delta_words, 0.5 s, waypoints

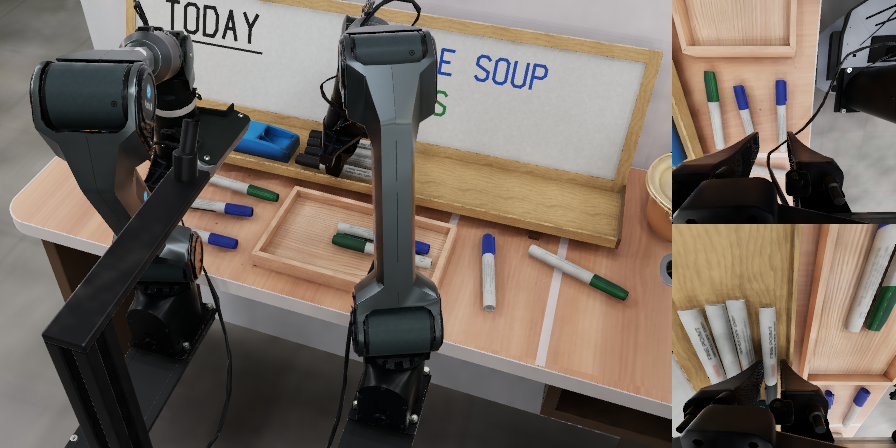R 2 718 909, -16 99 4, -33 -2 -95, 22. L -209 682 802, -1 100 1, -33 1 -94, 36. Camera 765, 0 68 73, 100 0 0

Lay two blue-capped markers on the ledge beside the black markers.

R right 29 up 40 near 55 tipaway 0 close 1 L down 1 near 3 tipnear 1 tipleft 1 open 1
